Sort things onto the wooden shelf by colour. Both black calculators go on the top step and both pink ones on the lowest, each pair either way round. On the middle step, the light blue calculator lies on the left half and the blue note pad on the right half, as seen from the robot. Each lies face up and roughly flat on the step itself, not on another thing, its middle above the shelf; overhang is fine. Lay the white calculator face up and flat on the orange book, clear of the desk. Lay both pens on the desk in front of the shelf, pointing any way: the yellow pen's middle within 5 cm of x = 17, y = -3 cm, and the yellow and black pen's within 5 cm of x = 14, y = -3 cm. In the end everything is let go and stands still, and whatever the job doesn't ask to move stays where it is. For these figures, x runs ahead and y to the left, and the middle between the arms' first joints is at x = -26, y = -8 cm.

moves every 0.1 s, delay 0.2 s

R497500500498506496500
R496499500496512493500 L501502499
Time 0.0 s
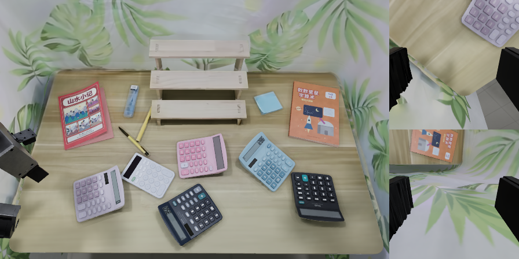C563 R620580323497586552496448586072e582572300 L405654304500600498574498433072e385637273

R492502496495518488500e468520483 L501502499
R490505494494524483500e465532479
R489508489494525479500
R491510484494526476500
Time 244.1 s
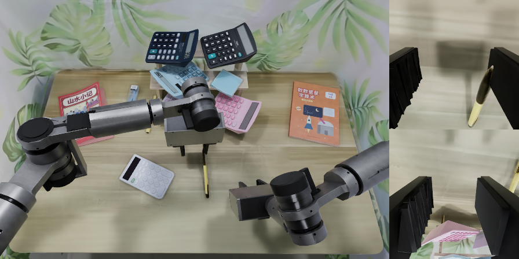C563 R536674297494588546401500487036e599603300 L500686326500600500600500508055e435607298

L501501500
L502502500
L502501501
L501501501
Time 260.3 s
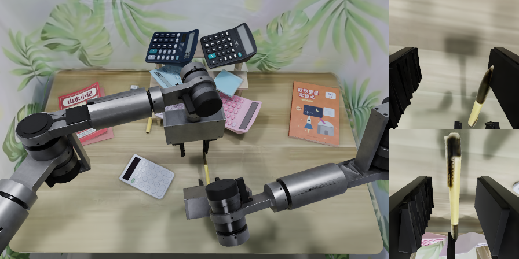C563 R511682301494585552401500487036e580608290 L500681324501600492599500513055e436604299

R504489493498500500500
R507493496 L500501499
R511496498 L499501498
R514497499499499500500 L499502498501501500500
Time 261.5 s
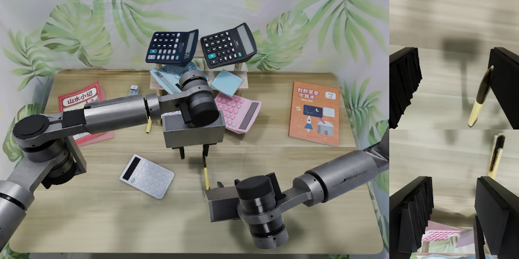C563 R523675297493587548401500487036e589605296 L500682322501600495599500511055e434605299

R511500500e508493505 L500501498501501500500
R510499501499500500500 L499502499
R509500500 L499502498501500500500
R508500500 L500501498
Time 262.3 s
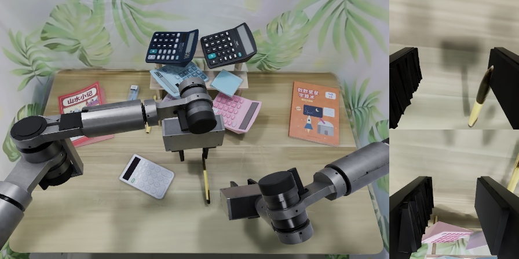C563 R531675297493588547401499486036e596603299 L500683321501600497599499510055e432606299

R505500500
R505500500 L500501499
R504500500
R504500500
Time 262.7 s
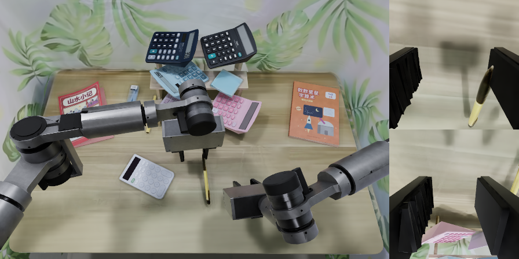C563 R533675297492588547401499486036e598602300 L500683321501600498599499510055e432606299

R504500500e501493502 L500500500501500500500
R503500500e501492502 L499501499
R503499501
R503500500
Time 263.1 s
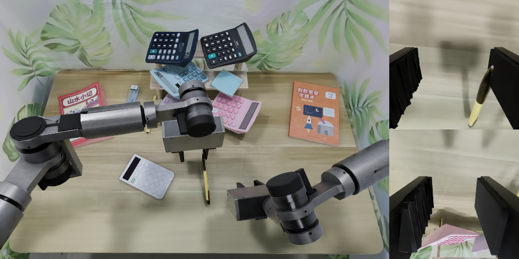C563 R535676297493589546401500487036e599601300 L499683321501600499599499510055e432607299

R502500500
R502500500
R503500500
R503500500
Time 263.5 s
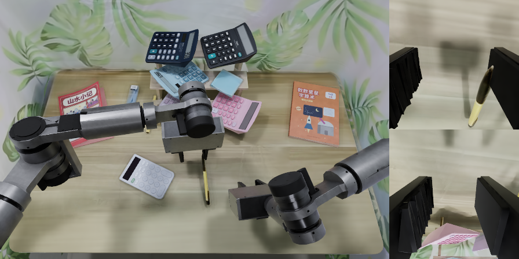C563 R536675297493588546401499486036e599601301 L499683321501600499599499510055e432607299

R502500500 L500501500501501500500
R502500500e500493502 L500501499
R503500500e500491502
R503499501
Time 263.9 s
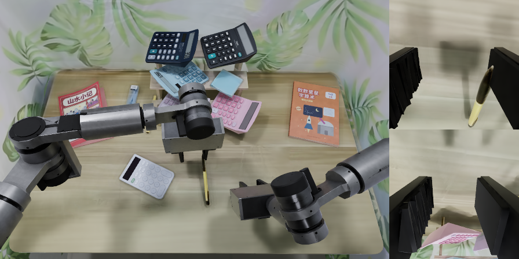C563 R537676297493588546401499486036e600600301 L499684321501600499600499509055e431607299

R502499501
hold
hold
hold
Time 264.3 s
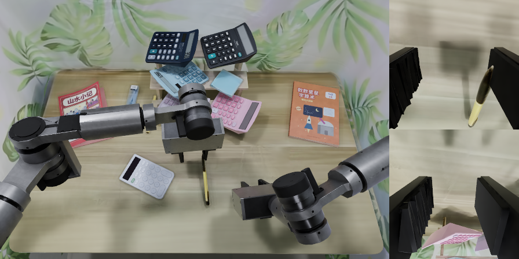C563 R538675297493588546401499487036e600598302 L499684321501600499600499509055e431607299

hold
L500501500
L501503500
L501504500
L502504500
L502503500
L501502500
L501502500
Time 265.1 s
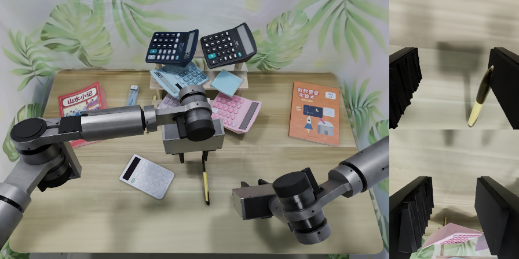C563 R538675297493588546401499487036e600598302 L500685321501600500600499510055e432608298

L502502501
L502501501
L502501501
L502501501
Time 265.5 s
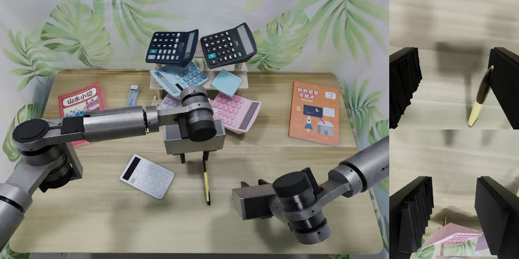C563 R538675297493588546401499487036e600598302 L500686321501600500599499510055e432608298

L501501500
L501501501
L501501501
L500502501
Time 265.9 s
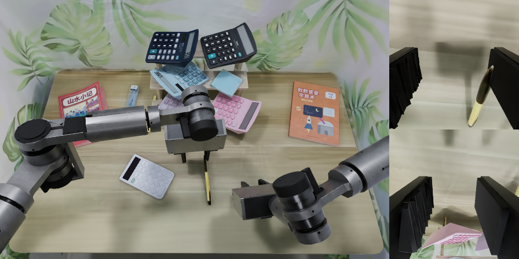C563 R538675297493588546401499487036e600598302 L501686321501600500600499509055e433608298

L500502501
hold
L500501501
L499502502
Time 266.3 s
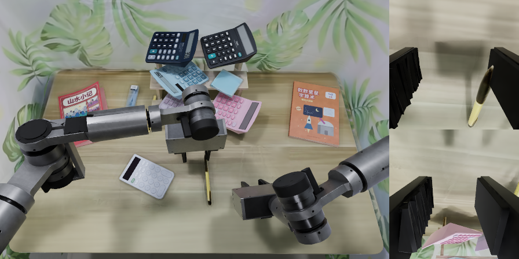C563 R538675297493588546401499487036e600598302 L501686321501600499600499508055e434608298

L499502502
L499502501
L499502501
L499502502
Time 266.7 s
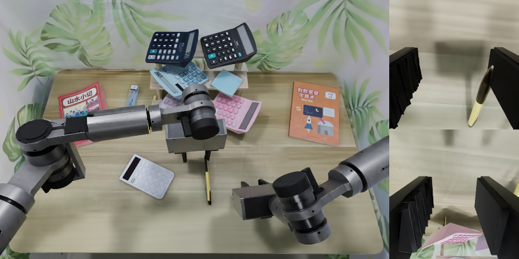C563 R538675297493588546401499487036e600598302 L501686322502600499600499508055e434608298

L499502502
L499502502
L499503502
L499503502
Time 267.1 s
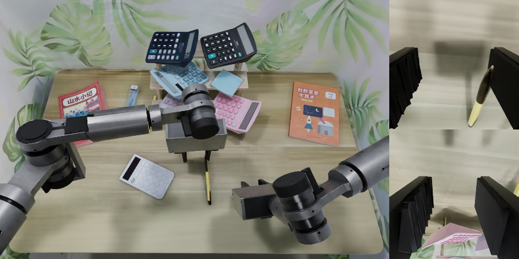C563 R538675297493588546401499487036e600598302 L502686322502600499600498507055e434608298

L500500500500500500500
hold
L499501501
L499501501
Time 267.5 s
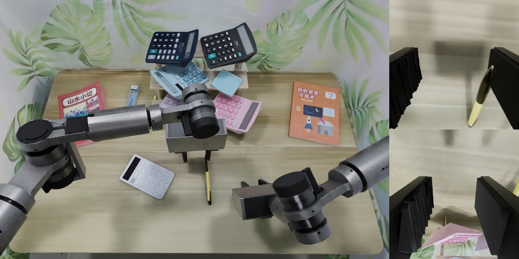C563 R538675297493588546401499487036e600598302 L502687322502600498600498507055e434608298

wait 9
L499502501
L500502501
L499502502
L499502502
L499502501
L498502501
L499502502
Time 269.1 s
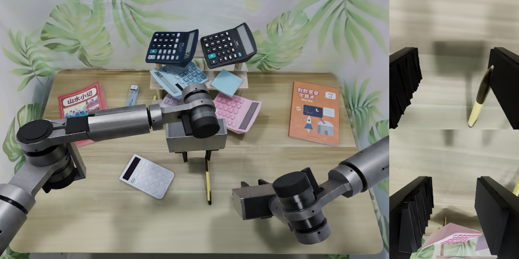C563 R538675297493588546401499487036e600598302 L502687322502600498600498506055e434608298

L499503502
L498503502
L498510502e502504498
L501503501
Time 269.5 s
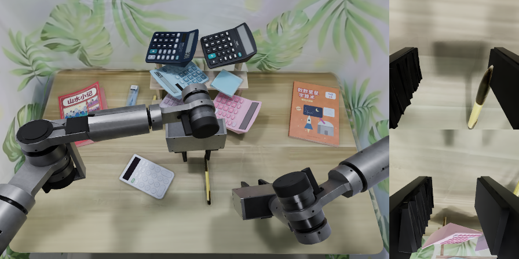C563 R538675297493588546401499487036e600598302 L502687322502600499600498506055e434608298

L498507502e502503498
L500502501
L499502501
L499502501
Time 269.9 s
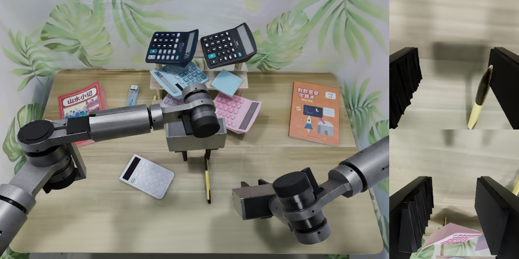C563 R538675297493588546401499487036e600598302 L502688323502600499600498506055e434608298

L499503500
L499503501
L499502501
L498502501
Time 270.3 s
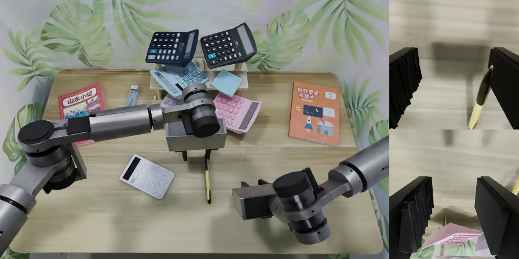C563 R538675297493588546401499487036e600598302 L502688323502600499600498506055e435608298

L499503501
L499503501
L498503501
L498503501
L499503502
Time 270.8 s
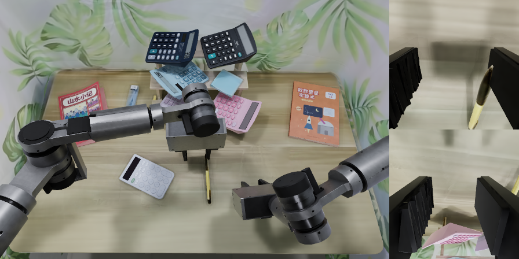C563 R538675297493588546401499487036e600598302 L502688323502600498600498505055e435608298

L499503502
L498504501
L498504501
L498504502
L498504502
L498505502
L498505502
L499505502
L499506502
L498506502
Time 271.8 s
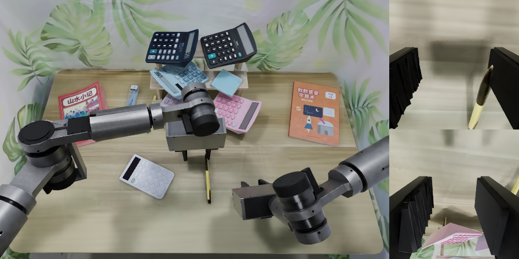C563 R538675297493588546401499487036e600598302 L502688323503600498600497505055e435608298

L498506502
L498506502
L498507502
L499507502
L499507503
L499508503
L498509503
L498509503
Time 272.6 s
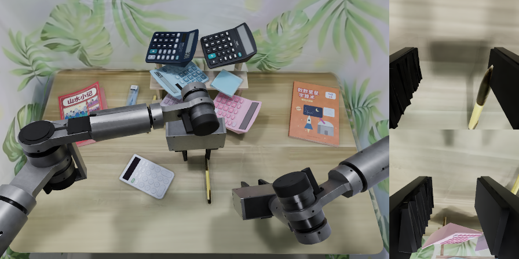C563 R538675297493588546401499487036e600598302 L502688323503600498600497505055e435608298

L498509503
L499509503
L499509503
L499510503
L498510503
L498511503
L499511503
L499510503
L499511503
L499511503
L499511503
L500500500500500500500
hold
L499500501
L498500501
L498499501
L499499501
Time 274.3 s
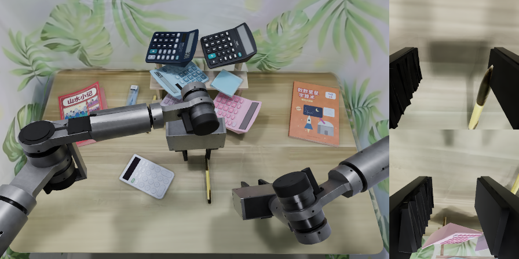C563 R538675297493588546401499487036e600598302 L502689323503600497600497505055e435608298

L499499501
L499498501
L499498500
hold
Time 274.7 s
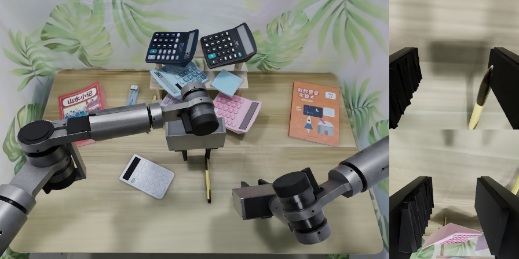C563 R538675297493588546401499487036e600598302 L502688324503600498600497506055e434608298

hold
hold
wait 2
R495503500499500499464 L500499501499500500500
R489505500499500499464 L500498501498499500500
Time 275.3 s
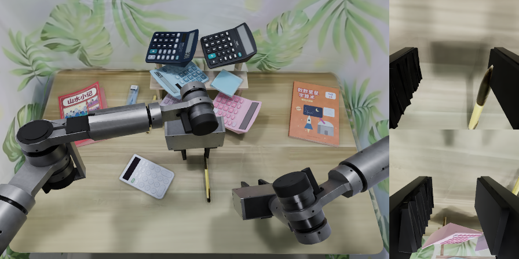C563 R538675297493588546401499487036e600598302 L501688324502600499600498506055e434608298

R487506499499500500491 L500498500
R488506499 L500498500498499500500
R493503500
R493504500 L500499501498500500500
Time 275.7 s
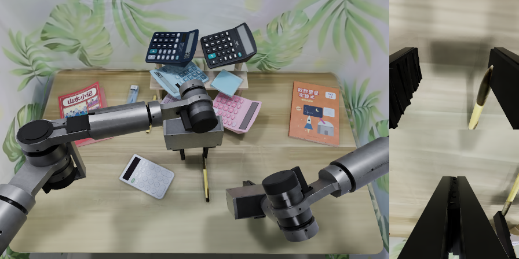C563 R534677297494589545401500487000e597599301 L500688324501600497600499508055e434608298

R490507500 L500499501
R489507499499500500500 L500498501498499500500
R488507499
R489508500 L501498501498499500500
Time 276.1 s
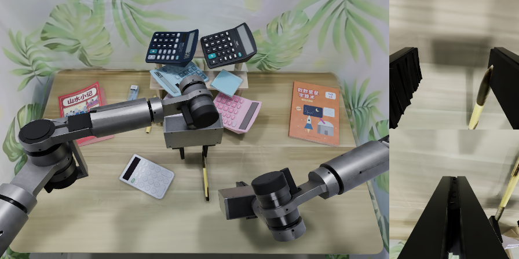C563 R530680298494589545401500487000e594601299 L500688325501600494600499509055e435607298

R489508499499501500500
R493505499e492498498 L500499500499499500500
R494505500e493497498
R493506500 L500500500498499500500
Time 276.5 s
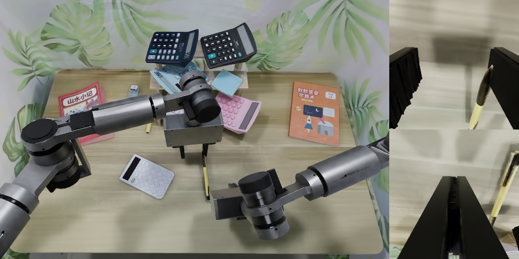C563 R525683297494590544401500488000e591603297 L500687325501600492599500510055e437607298

R493506500
R493505500499500499500 L500500501
R494506499 L500500501498499500500
R494505500
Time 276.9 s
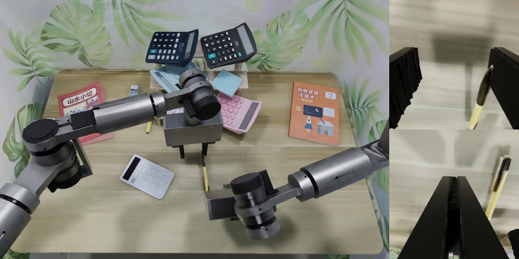C563 R522685298494590544401500488000e588603296 L500687325501600491599500511055e437607298

R495505500
R496504499
R497503499 L500500500498499500500
R497503500
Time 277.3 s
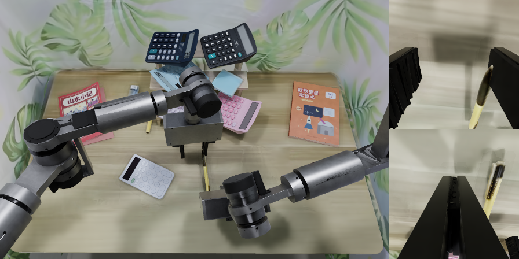C563 R520687297495590543401500488000e586604295 L500687325501599490599500512055e438607298

R498503500
R498503500
R498503500
R498503499
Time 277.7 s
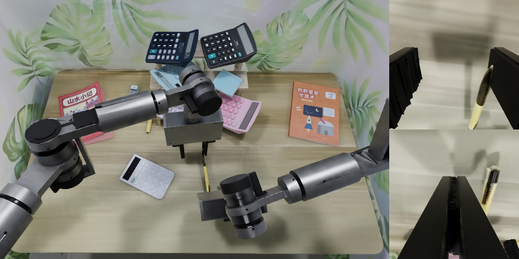C563 R519688297495590543401500488000e585605294 L500687325501599488599500512055e438606297

R498503499
R498503500
R498502500
R499502500
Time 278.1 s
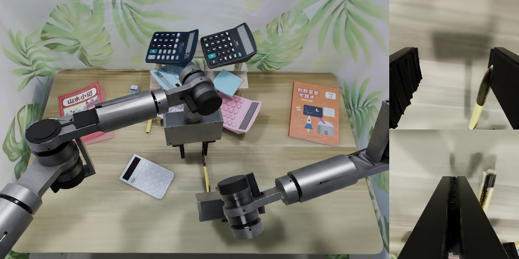C563 R518690297495590543401500488000e584606293 L500687325501599488599500512055e438606297

R499502500
R499502500
R499502500
hold
